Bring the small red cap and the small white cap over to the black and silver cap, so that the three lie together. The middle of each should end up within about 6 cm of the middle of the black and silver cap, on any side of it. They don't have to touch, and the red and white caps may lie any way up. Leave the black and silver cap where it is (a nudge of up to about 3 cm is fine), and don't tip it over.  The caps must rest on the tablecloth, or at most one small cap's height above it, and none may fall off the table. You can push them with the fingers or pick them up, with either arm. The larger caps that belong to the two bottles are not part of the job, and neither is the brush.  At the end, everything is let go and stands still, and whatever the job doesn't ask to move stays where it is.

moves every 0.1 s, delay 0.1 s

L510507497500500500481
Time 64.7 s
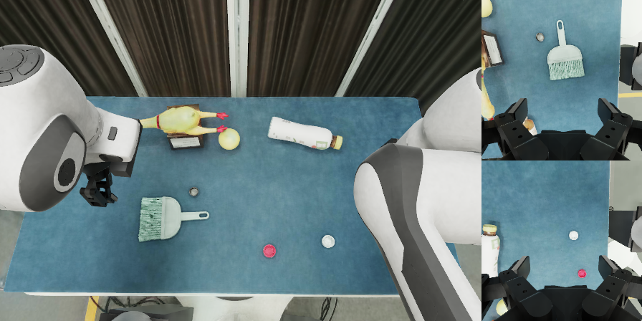C567 R565648294501600499492499400085e552564177 L438651305499600499491499400085e427565188

L520513493500500500481
L532521489500500500485
L541528487501500499494
L540528487
L540529486
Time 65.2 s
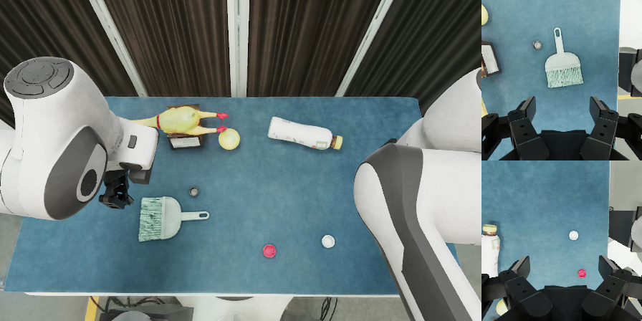C567 R565648294501600499492499400085e552564177 L447657302499600498490498401066e427565188

L539529486
L540530486
L541531486
L542532486
L542532487
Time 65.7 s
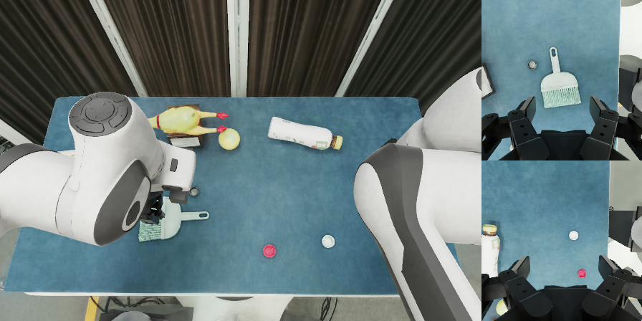C567 R565648294501600499492499400085e552564177 L461665297499600500489499401066e427564190

L542532487
L542533487
L542533486
L542533486
L542533486
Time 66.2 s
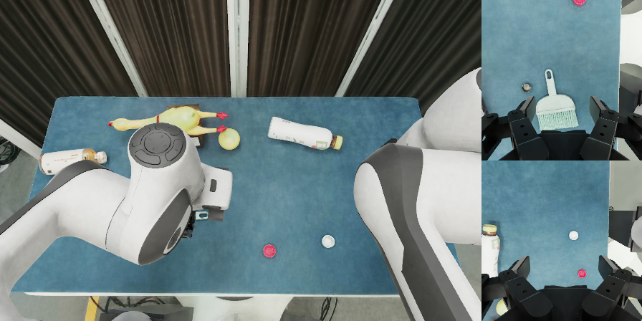C567 R565648294501600499492499400085e552564177 L474674293499600500489500401066e428562195

L542533486
L542534486
L543534486
L544533486
L546532486
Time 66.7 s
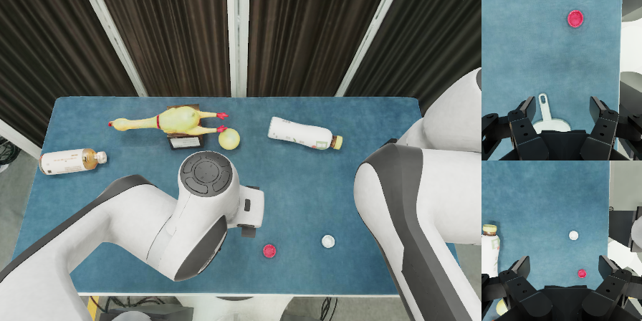C567 R565648294501600499492499400085e552564177 L489685287498600501489501401066e433559205

L547531487
L548531487
L548532487
L547533487
L546532488
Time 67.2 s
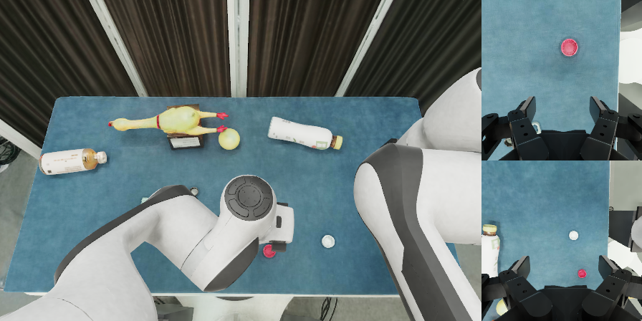C567 R565648294501600499492499400085e552564177 L504694282499600501490501401066e440557218

L534525492
L529525495
L524524498
L522524498
L521522497
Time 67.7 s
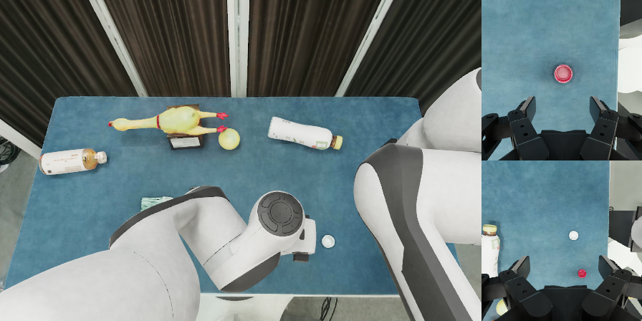C567 R565648294501600499492499400085e552564177 L513702279499600501489501401066e446558230

L519519497
L515518498
L511516499499499498500
L508516500
L506515501
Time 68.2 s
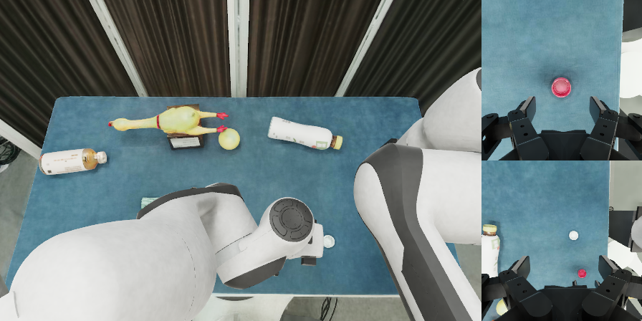C567 R565648294501600499492499400085e552564177 L517707277499600501490501401066e449560238

L505515502
L505515503
L505512503
L505509502
L505507501
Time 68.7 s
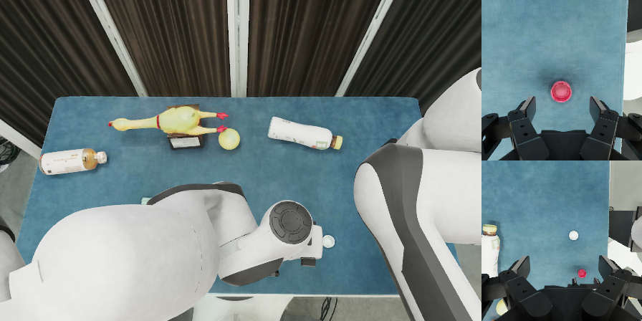C567 R565648294501600499492499400085e552564177 L517710277499600500490500401066e451561242

L504505501
L504505501
L503505502
L503505502
L503505501
L503505501
L504505501
L504505501
L504505501
L503505501
L503505501
L503504501
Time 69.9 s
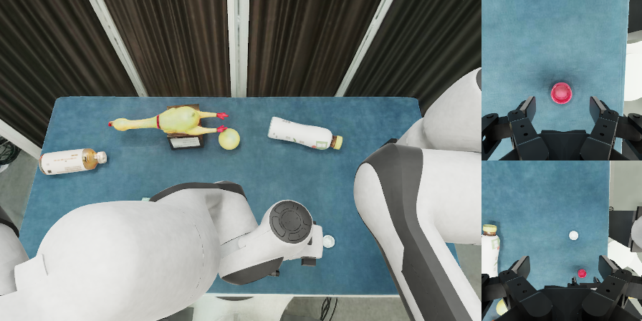C567 R565648294501600499492499400085e552564177 L518710277500600500490500400066e451561243

L503504501
L503503501
L503503501
L502503501
L502503501
L502503501
L502503501
L502503501
L502503500
L502502500
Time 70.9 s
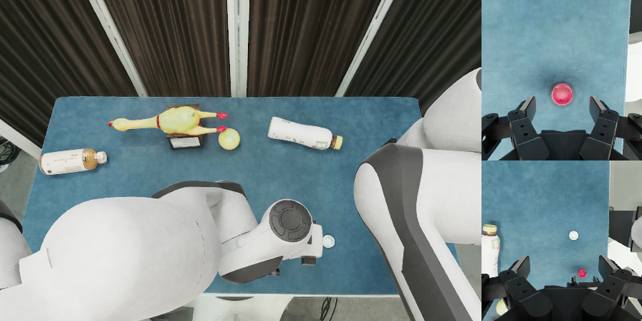C567 R565648294501600499492499400085e552564177 L518711278500600500490500400066e451561244

hold
hold
hold
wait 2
L500506499
L499512500
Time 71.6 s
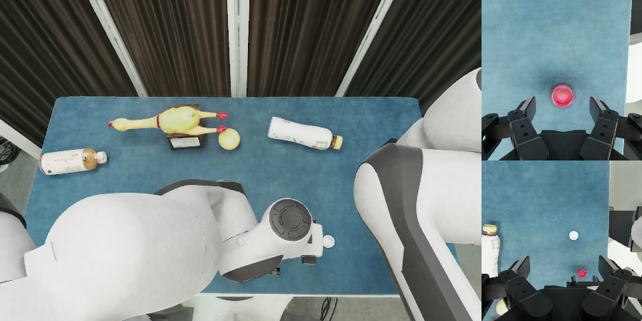C567 R565648294501600499492499400085e552564177 L518711278500600500490500400066e452562246

L499513499
L499515499
L500514499
L501512499
L502511500
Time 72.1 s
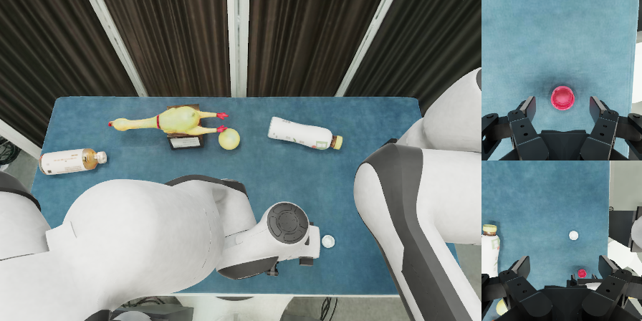C567 R565648294501600499492499400085e552564177 L517716278500600500490500400066e453564250

L502508500
L502507500
L502508500
L502507500
L502505500
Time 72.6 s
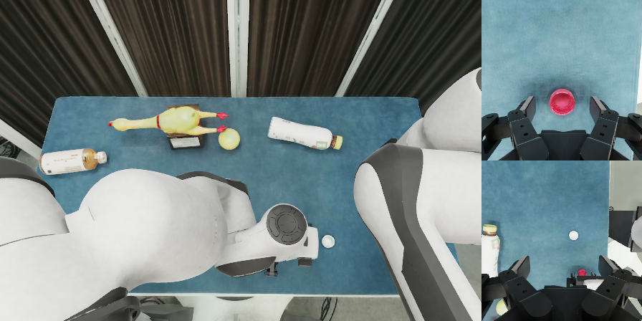C567 R565648294501600499492499400085e552564177 L517719278500600500490500400066e455565253

L502502501
L502500501
L502499501
L502499501
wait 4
L501499501501500500460
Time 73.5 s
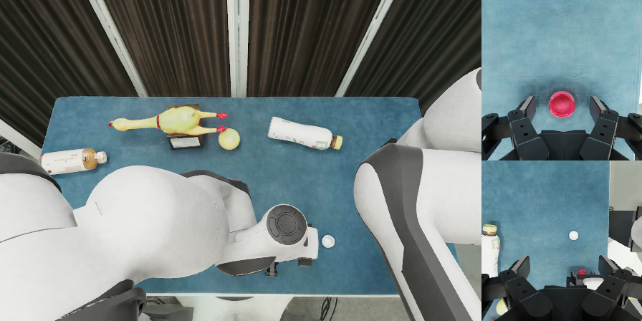C567 R565648294501600499492499400085e552564177 L518720278500600500490500400066e456566254

L501500500500500500460
L500500500500500500460
L500500500500500500460
L500500500500500500460
L500500500500500500466
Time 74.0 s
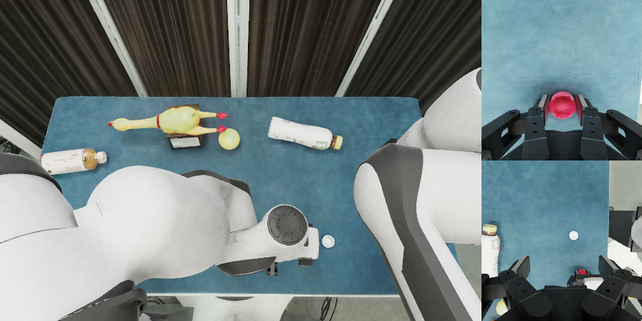C567 R565648294501600499492499400085e552564177 L518720278500600500490500400029e456566254

L500500500500500500471
L499500500500500500471
L499489501500500500471
L498478502
L489466510
L477457520
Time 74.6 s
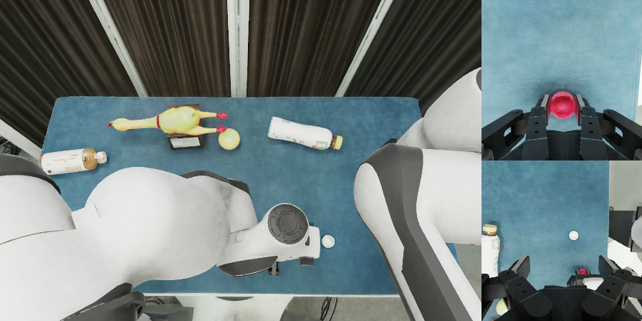C567 R565648294501600499492499400085e552564177 L520717278502600499492499400029e454565251

L462460529501502502490
L452468532502502503490
L448476530501502504490
L459486517500502504490
L461492516499502503490
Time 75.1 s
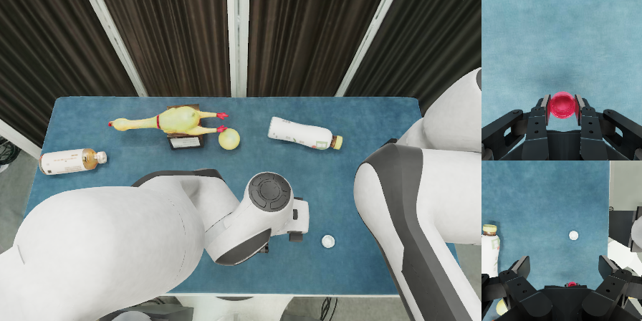C567 R565648294501600499492499400085e552564177 L510706291503600501492501400029e448560243

L460495518499502503490
L456497524499502503490
L462497518499501503490
L462497520499501502490
L461497521498502502490
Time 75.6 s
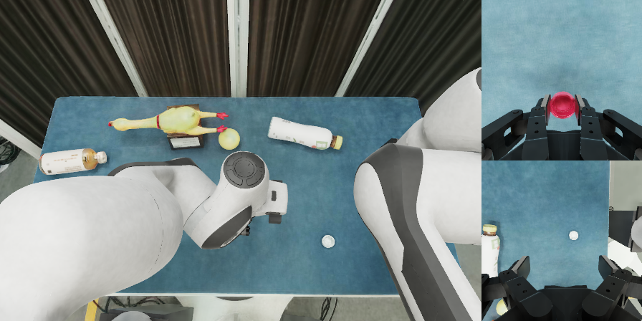C567 R565648294501600499492499400085e552564177 L501706300502600501492502400029e445560243

L458497525498502502490
L466497518498501502490
L466499520
L467500521498502502490
L464502527498502502490
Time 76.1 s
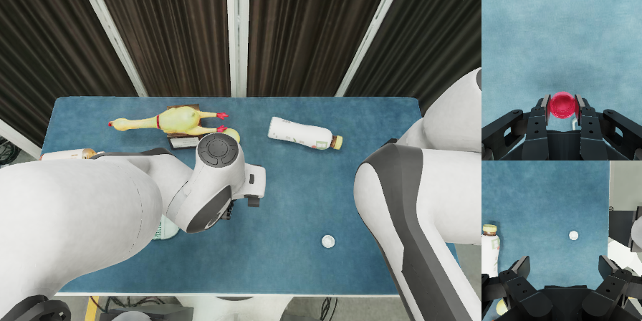C567 R565648294501600499492499400085e552564177 L489706310502600502492502400029e443560245

L471503521498502502490
L475511519497502501490
L480517515497503501490
L482521514497503501490
L487518511498503500490
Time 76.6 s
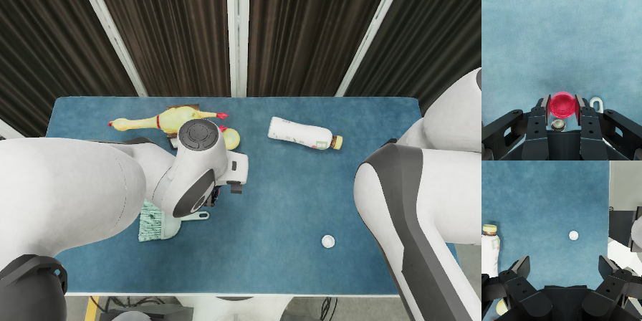C567 R565648294501600499492499400085e552564177 L479709317500600501492501400029e441561250

L492518508
L496517505
L498516503
L499514502
L500512502
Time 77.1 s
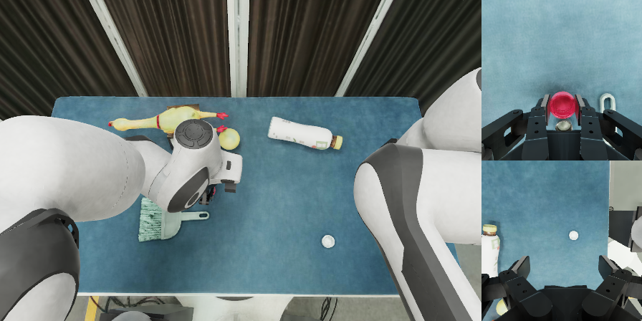C567 R565648294501600499492499400085e552564177 L477715319500600500490500401029e440564257

L501510502
L501510502
L502510501
L502508501
L502505501
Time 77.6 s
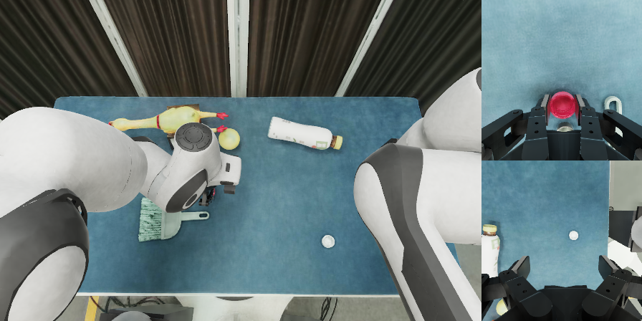C567 R565648294501600499492499400085e552564177 L477719319500600500490500401029e440566261

L502502501
hold
hold
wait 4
R498512498500502500481 L500500500500500500521
R497524496500503500481 L500500500500500500521
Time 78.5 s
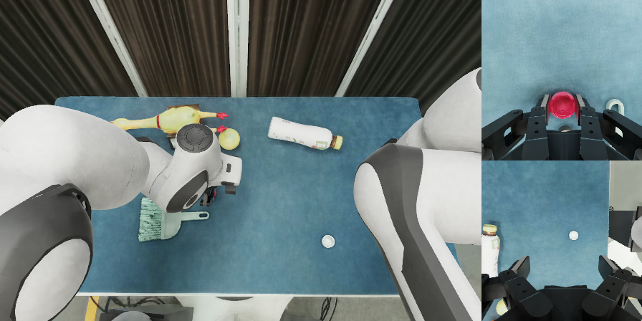C567 R565648294501600499492499400083e552564177 L477719319500600500490500401029e441566262

R495539493500504500484 L500499500500500500521
R493550492501505500494 L500499500500500500513
R492550492501505500500
R491551492501506500500 L500492500
R491551492501506501500 L500485500
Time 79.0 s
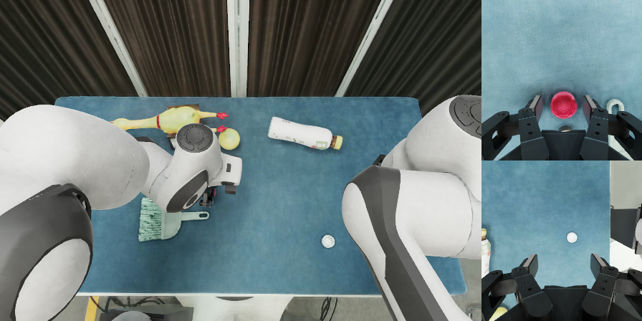C567 R564662291502600498489498401066e552564179 L477719319500600500490500401050e441566262

R490552492501506501500 L499478499
R492539494501505501500 L499479498
R491540494501505500500 L496470496
R491542495502505500500 L492464493
R490548494502505500500 L490457492
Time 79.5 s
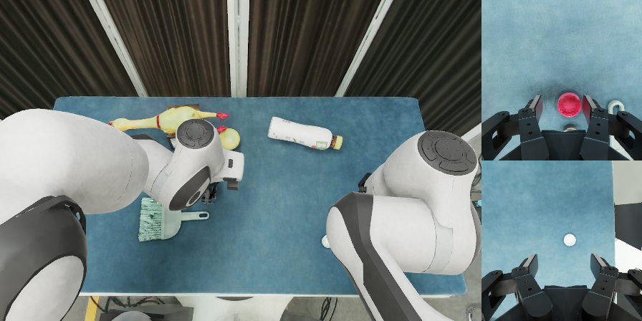C567 R562675289501600498485498401066e552562182 L479715321502600502491502400050e441564258

R491539494501504501500 L490464491
R491541493500504501500 L485461488
R491543494500505501500 L481460485498501502500
R489549493501505501500 L477456482498501502500
R490540494500504501500 L479465483
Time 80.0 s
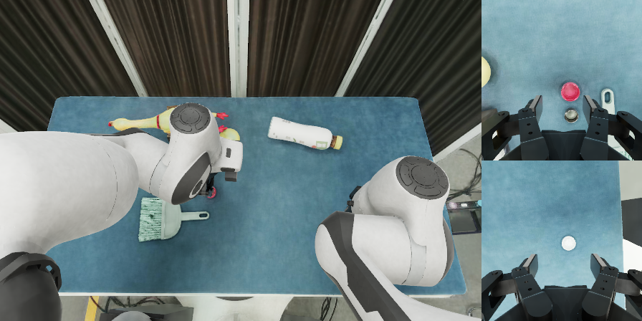C567 R561689287501600499482500402066e552560190 L478702322502600502491502400050e440560247

R490539494500504501500 L472467480
R491538496500505500500 L464470477
R492539496501505500500 L458472475497502501500
R494537496501506500500 L452470474
R497534496501506500500 L451470473
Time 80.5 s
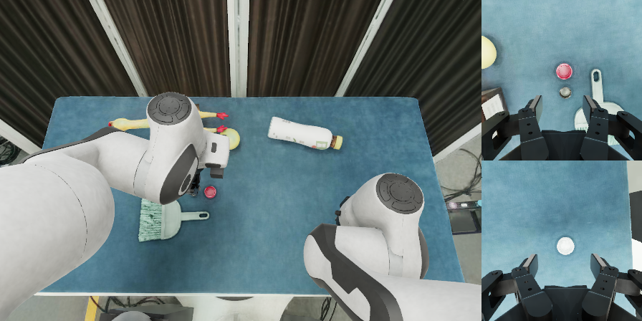C567 R558703285501600499478499403066e551557205 L468691319500600501491502400050e438557231

R500530497501505500500e473502546 L453470473
R501521498502503500500e475503532 L454471472
R502514499e481503521 L455471471
R503508501 L457472471
R503504502 L457473471
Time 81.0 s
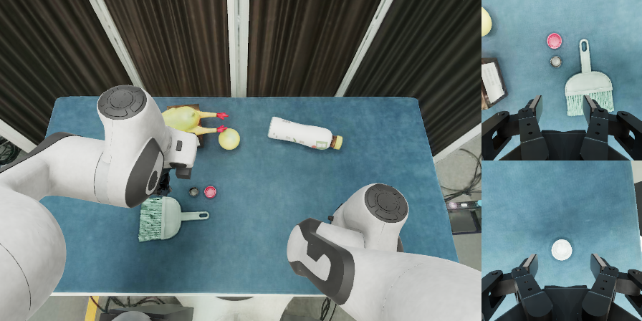C567 R557710283501600499472499404066e544557216 L452681315499600501491501400050e435557215

R502502503 L456473471
R501502503 L457474471
R501502503 L456474471
R501502503 L457474471
R501502503 L459476472
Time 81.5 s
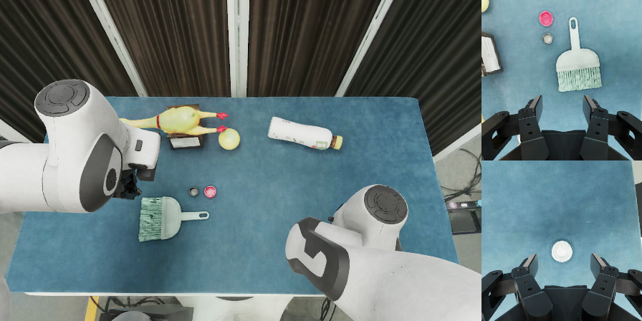C567 R557710283501600499472499404066e543557217 L438671311500600501492501400050e434560201

R501502503 L470483476
R501502503 L475487477
R501502502 L479490478
R500502501 L480491478498502500500
L481492479
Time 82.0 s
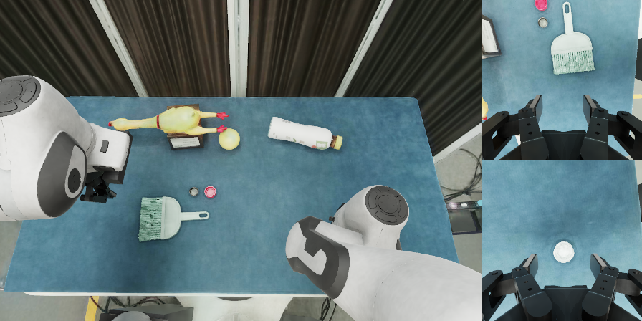C567 R558710284501600500473500404066e543557217 L428665307500600502492502400050e434562193

L484493480
L486494481498502500500
L489495482497502500500
L489496483497502500500
L490496483497503500500
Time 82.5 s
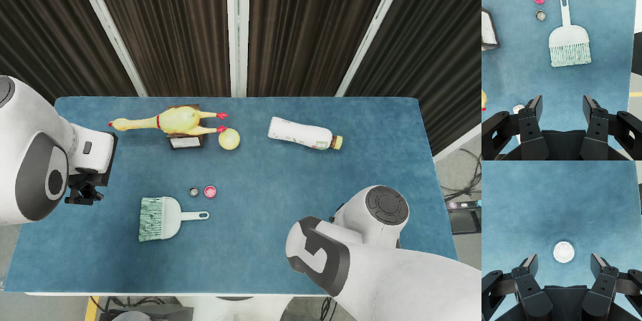C567 R558710284501600500473500404066e543557218 L424662306500600502492502400050e435564190

L489495484497503500500
L492496485497502499500
L494497486498502499500
L496498487498502499500
L498499487497502500500
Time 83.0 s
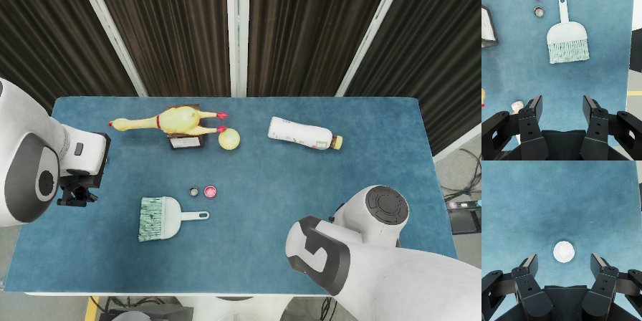C567 R557710284501600500473500404066e543557218 L421661305500600503492503400050e435564189

L498499487497502500500
L498500487497502500500
L498500487497502500500
L498500487497502500500
L498500487497502500500
L498500487497502500500
L498499489498502500500
L499499492
L501500495
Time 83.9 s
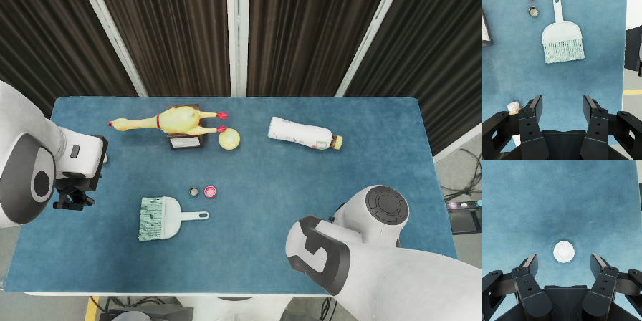C567 R557710284501600500473500404066e543557218 L420661302500600500491500400050e436565188

L502501497
L502502497
L502503498
L502503498
L502503498
L502503498
L502503498
L502502498
L501501499
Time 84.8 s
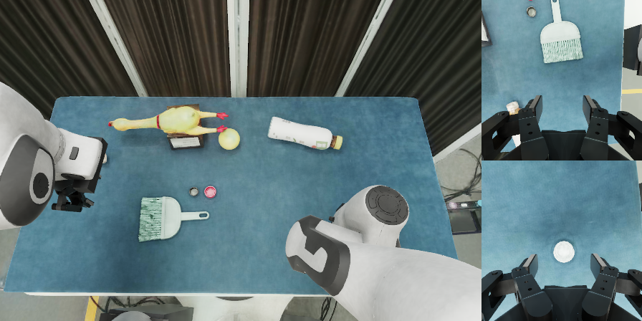C567 R557710284501600500473500404066e543557218 L421661302500600500490500400050e436565187

hold
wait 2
R500507500
R500513500
R500515499
R499517498
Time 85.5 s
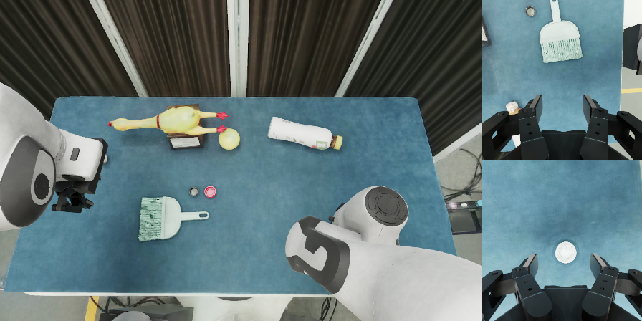C567 R558712285501600501473502404066e544557221 L421661302500600500490500400050e436565187

R498517497
R497515498
R496514499
R496511499
R496511499
